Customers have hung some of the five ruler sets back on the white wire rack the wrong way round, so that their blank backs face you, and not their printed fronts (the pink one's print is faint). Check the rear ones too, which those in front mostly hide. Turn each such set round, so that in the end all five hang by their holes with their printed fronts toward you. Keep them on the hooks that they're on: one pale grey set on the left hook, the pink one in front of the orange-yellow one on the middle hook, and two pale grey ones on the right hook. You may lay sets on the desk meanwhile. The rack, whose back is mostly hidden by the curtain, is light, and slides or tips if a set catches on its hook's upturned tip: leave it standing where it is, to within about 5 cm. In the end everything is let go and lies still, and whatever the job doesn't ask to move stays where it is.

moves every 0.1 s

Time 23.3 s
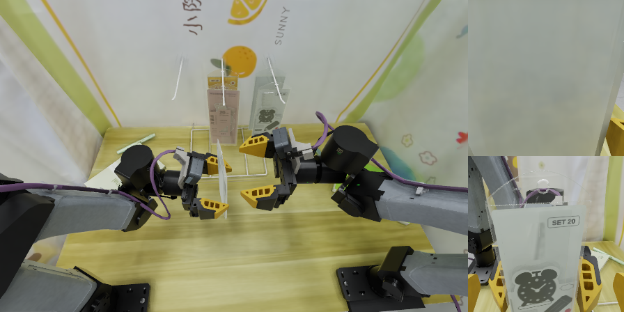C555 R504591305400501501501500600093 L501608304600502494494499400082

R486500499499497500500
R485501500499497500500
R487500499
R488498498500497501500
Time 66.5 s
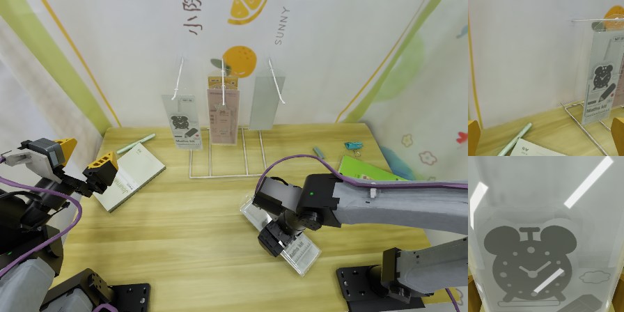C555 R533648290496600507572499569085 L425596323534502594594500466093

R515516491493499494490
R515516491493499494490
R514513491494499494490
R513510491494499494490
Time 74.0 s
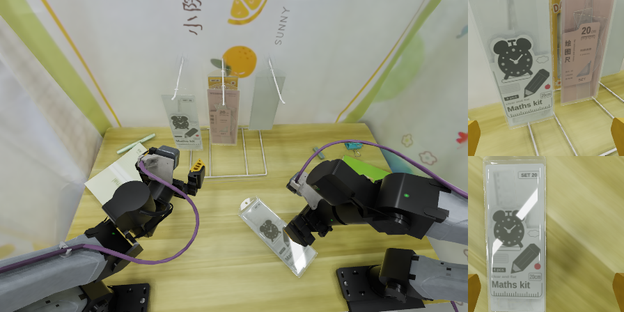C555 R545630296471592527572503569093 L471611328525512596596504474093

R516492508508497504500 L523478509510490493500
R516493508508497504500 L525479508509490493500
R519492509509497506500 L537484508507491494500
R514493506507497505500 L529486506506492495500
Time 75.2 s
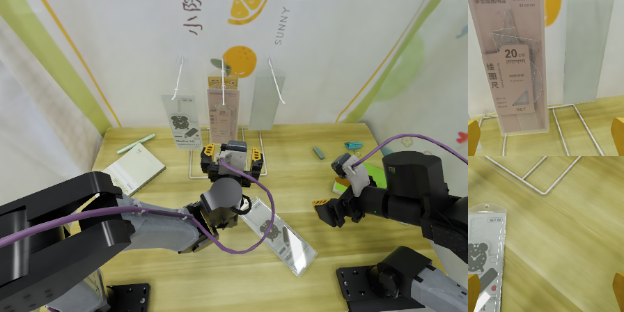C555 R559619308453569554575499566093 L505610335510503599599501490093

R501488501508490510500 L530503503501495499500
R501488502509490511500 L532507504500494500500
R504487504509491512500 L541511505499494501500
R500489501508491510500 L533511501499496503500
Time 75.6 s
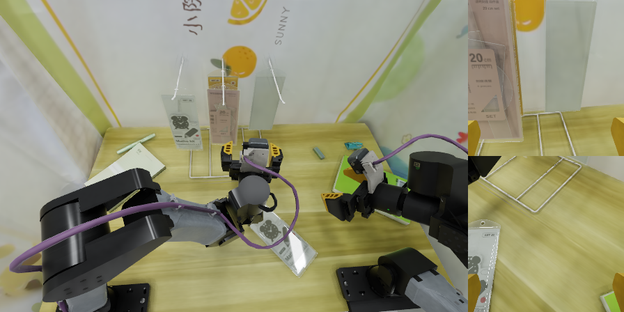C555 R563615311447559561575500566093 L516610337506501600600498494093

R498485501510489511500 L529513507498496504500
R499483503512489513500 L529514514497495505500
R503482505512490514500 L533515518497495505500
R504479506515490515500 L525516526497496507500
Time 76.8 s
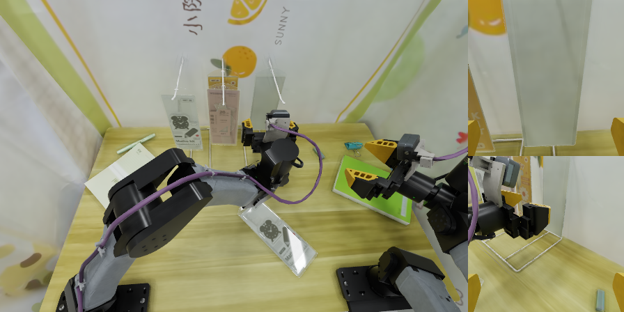C555 R573601321431515571571496570093 L526611359497503600600501503093

R501490500505493510500 L506515517496503506500
R501492499503494509500 L504514517496502505500
R500491498503494507500 L504513515497502504500
R500492498503495507500 L505514513497503504500
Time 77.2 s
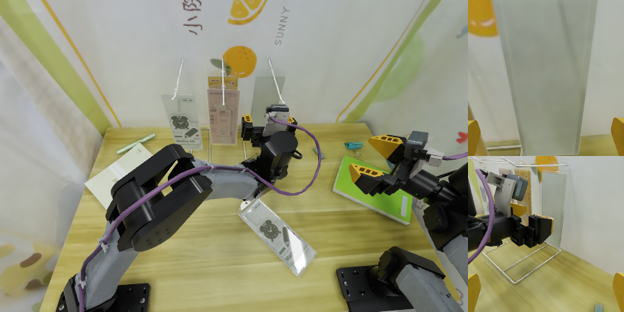C555 R575598323429505570570496571093 L527611364498504600600502502093

R500496498501495506500 L505515511497503504500
R501497498501495506500 L505514511497503504500
R502496499501496506500 L505513511497502504500
R500499497499496505500 L505513509497502504500
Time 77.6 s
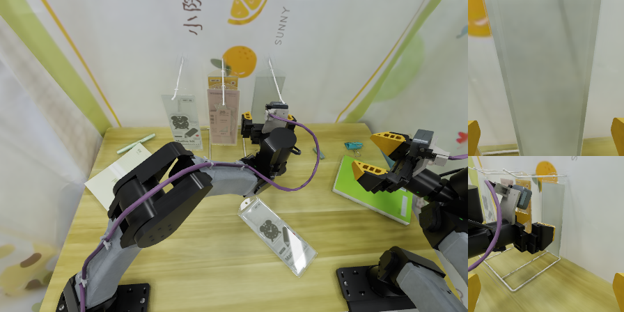C555 R576596324428500569569496572093 L527611367498504600600503502093

R499500496498496504500 L505513506497502504500
R498501496498497502500 L504514504497502504500
R499504496497497502500 L505513503498502503500
R499505496496497502500 L504513503498502503500
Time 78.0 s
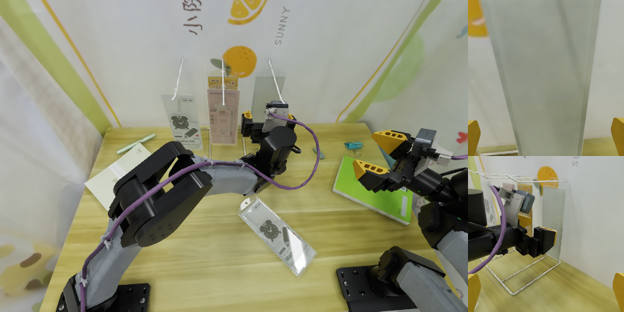C555 R576595323427498569569495573093 L527612368498505600600504501093

R499506496496497502500 L504512503498502503500
R499506497496498503500 L504512503498502503500
R499506497495498503500 L504512503498501503500
R499507497495498503500 L504512503498501503500
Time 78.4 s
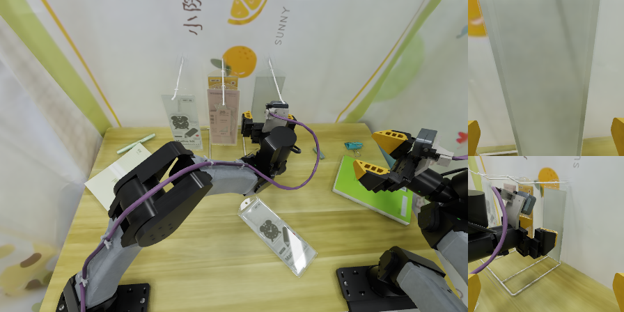C555 R575594323427498568568495573093 L527612368499505600600504501093

R500507497495498502500 L503512503498501503500
R500507497495498502500 L503512503498501503500
R500507497495498502500 L503512503498501503500
R499507497495498502500 L503512503498501503500
R499507497495498502500 L503512503498501503500
R499507498495498502500 L503512503498501503500
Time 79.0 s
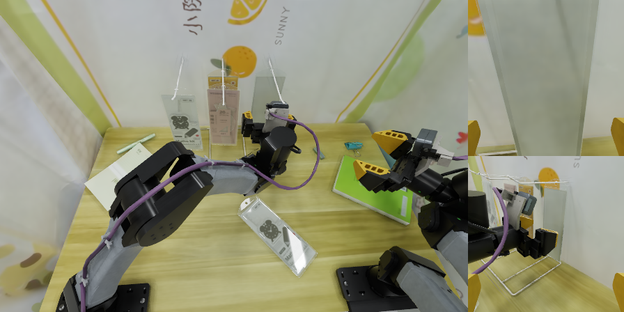C555 R575594323427498568568495573093 L527613368499505600600504501093

R499507498495498503500 L503511502498501503500
R499507498495498502500 L502507502
R499507498495498502500 L501502501
R500507498495498502500
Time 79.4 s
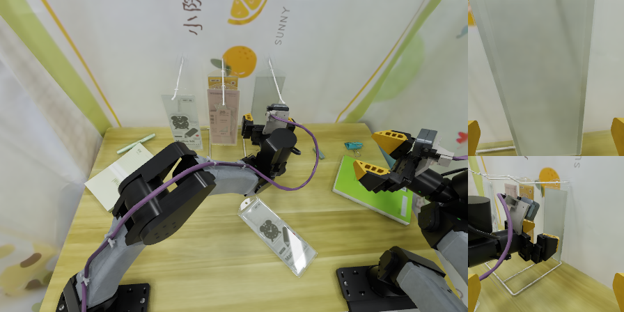C555 R575594323427498568568495573093 L528615368499507600600506500093

R500507498495499502500
R500507498495499502500
R500507498495499502500
R500507499495499503500
R500507499495499502500
R500507498495499502500
R499507498495499502500
R500507499495499502500 L499499506501499499500
R500507499495499502500 L499499512501498498500
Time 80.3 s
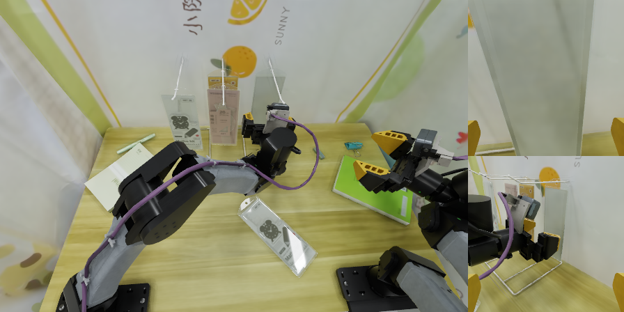C555 R575595323427498568568495573093 L528614369499506600600506501093

R500507499495499502500 L498500517502497498500
R499506498496499502500 L497503518501497498500
R500506498496499502500 L498505512
R500506499496499502500 L499504508500499499500
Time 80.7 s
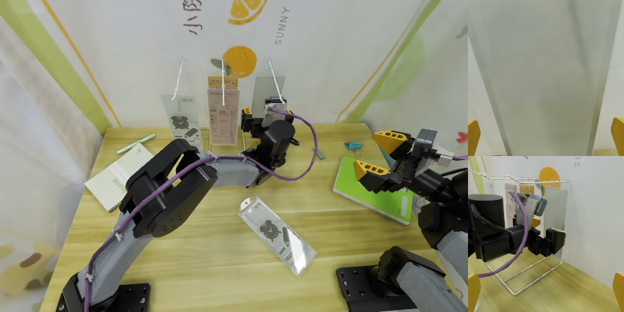C555 R575595323427498568568495573093 L527614375496505600600504504093

R500507499496499502500 L501503506501499499500
R500506498496499502500 L501503507
R500506498496499502500 L500504509501499498500
R499506498496499502500 L499503508
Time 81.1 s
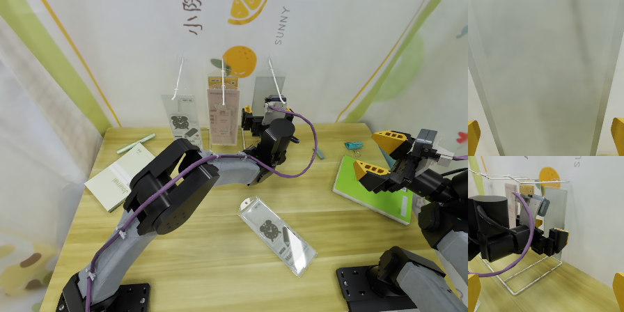C555 R575595323427498568568495573093 L527614377495504600600503505093

R499506498496499502500 L499502508501499498500
R499506498496499502500 L500501507501499498500
R500507499496499502500 L501503506
R500507499495499502500 L501504504
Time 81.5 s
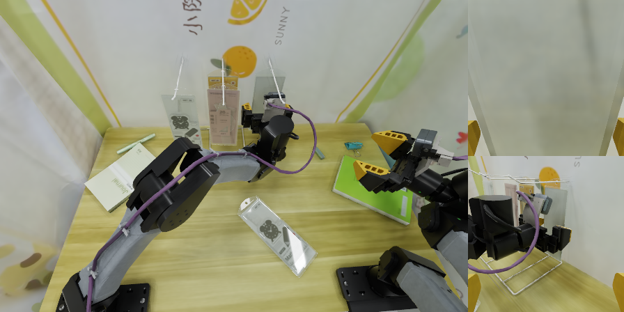C555 R575595323427498568568495573093 L527614379494503600600501506093

R499506499496499502500 L500504502
R499506499496499502500 L500504501
R500506499496499502500 L501504500
R500506499496499502500 L501504500
R499506498496499502500 L501504500
R499506498496499502500 L501504500
R499506499496499502500 L501504500
R500506499496499502500 L501503500
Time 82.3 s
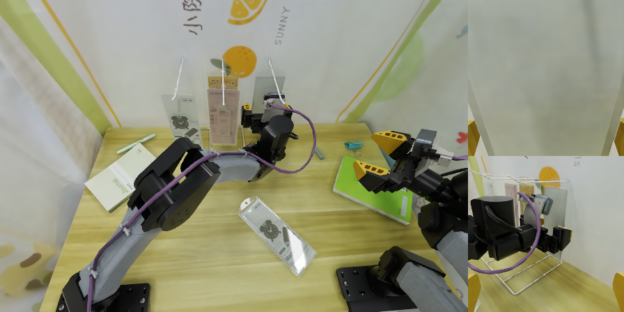C555 R575595323427498568568496573093 L527615380494503600600501506093

R500506499496499502500
R499506498496499502500
R499505498496499502500
R500505499496499502500
R500506499496499502500
R500506499496499502500
R499505498496499502500
R499505499496499502500
R500506499496499502500
R500506499496499502500
R499505499496499502500
R499506499496499502500
R500506499496499502500
R500506499496499502500
R499506499496499502500
R499505499496499502500
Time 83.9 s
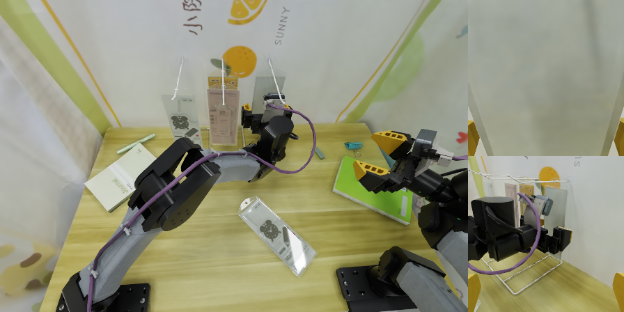C555 R575595323427498568568496573093 L527615380494503600600501506093

R500505499496499502500 L500500500501500500473
R500506499496499502500 L500500500501500500473
R499505498496499502500 L500500500501500500483
R499506499496499502500 L500500499501500500483
R499506499496499502500 L500500499501500500483
R500506499496499502500
R499505498496499502500
R499505499496499502500
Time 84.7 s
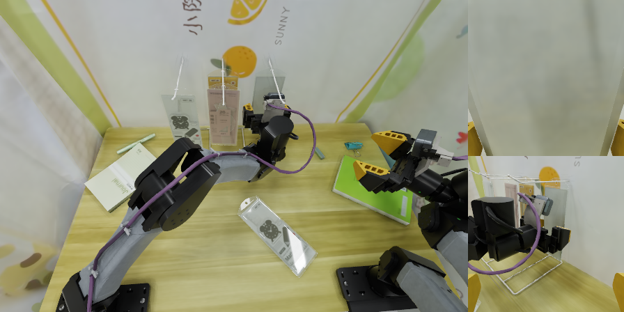C555 R575595323427498568568496573093 L527615380494503600600501506084

R500505499496499502500
R500506499496499502500
R499505499496499502500
R499505499496499502500
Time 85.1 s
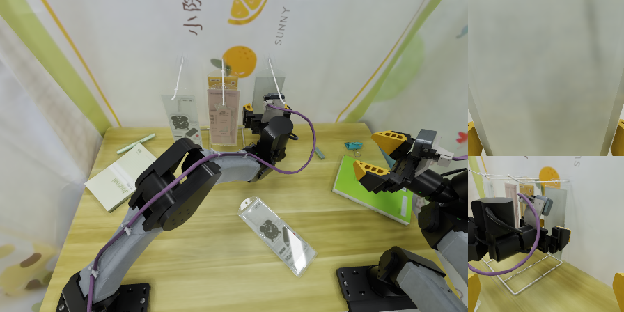C555 R575595323427498568568496573093 L527615380494502600600500506084

R500506499496499502500
R500505499496499502500
R499505498496499502500
R499506499496499502500
R499506499496499502500
R500506499496499502500
R499506498496499502500
R499505498496499502500
R499506499496499502500
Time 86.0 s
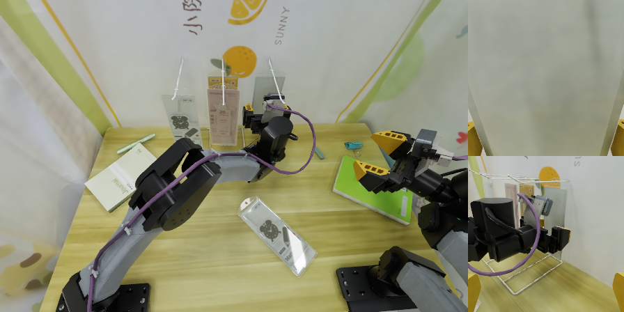C555 R575595323427498568568496573093 L527615380494502600600500506084

R500506499496499502500
R500506499496499502500
R499505498496499502500
R499505499496499502500
R500505499496499502500
R500506499496499502500
R499505499496499502500
R499505499496499502500
R500505499496499502500
R499505499496499502500 L500497497
R499505499496499502500 L500493494
R499506499496499502500 L500490491499501500490
R499505498496499502500 L500487489
R500505499496499502500 L500488476497503502490
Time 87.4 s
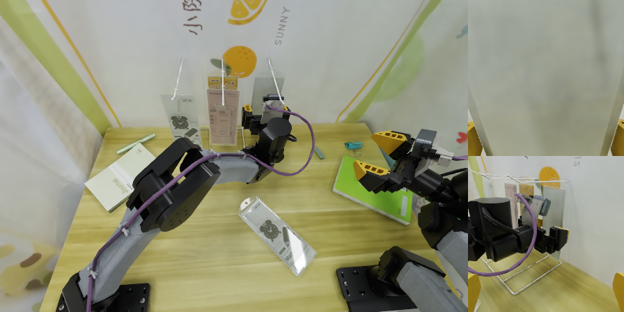C555 R575595323427498568568496573093 L526615378495502600600502505084

R500505499496499502500 L499489464496505504490
R499506499496499502500 L499489456495506505490
R499505498496499502500 L500490455496506504490
R500505499496499502500 L501490470497504502490
